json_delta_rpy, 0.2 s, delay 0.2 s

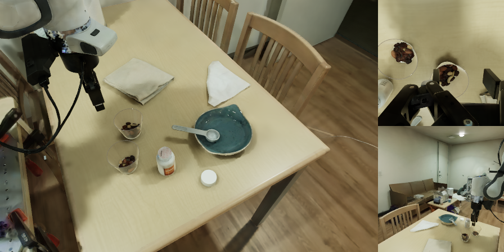R 364 79 180, -2 2 -100, 1 100 2, 60. Camera 356 -429 620, 31 55 -78, 87 -49 0

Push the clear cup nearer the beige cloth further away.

{"arm": {"position": {"x": 0.0, "y": -0.5, "z": -1.7}, "grip": 0.66}}
